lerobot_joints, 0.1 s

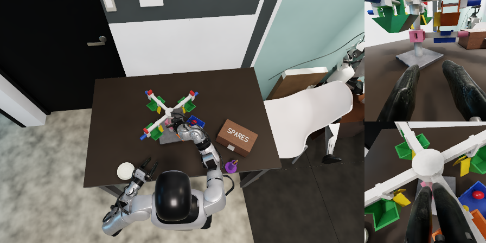R joints -69 -13 14 14 83 71 -54, 407 9 220, 71 30 -64, 36 -93 -4, 0. L joints 22 53 -24 -8 -32 -36 -8, 232 124 102, 83 -56 -1, -56 -83 0, 30. Camera -102 -7 1198, 45 -2 -89, -4 -100 1
{"right_j1.pos": -68.9, "right_j2.pos": -13.3, "right_j3.pos": 14.3, "right_j4.pos": 14.1, "right_j5.pos": 83.2, "right_j6.pos": 70.7, "right_j7.pos": -53.8, "right_grip.pos": 0, "left_j1.pos": 21.7, "left_j2.pos": 53.1, "left_j3.pos": -24.4, "left_j4.pos": -7.6, "left_j5.pos": -31.9, "left_j6.pos": -35.5, "left_j7.pos": -8.3, "left_grip.pos": 42}

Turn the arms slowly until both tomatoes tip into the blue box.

{"right_j1.pos": -69.3, "right_j2.pos": -14.8, "right_j3.pos": 14.8, "right_j4.pos": 17.4, "right_j5.pos": 80.3, "right_j6.pos": 69.5, "right_j7.pos": -53.1, "right_grip.pos": 0, "left_j1.pos": 21.7, "left_j2.pos": 53.1, "left_j3.pos": -24.4, "left_j4.pos": -7.6, "left_j5.pos": -31.9, "left_j6.pos": -35.5, "left_j7.pos": -8.3, "left_grip.pos": 42}
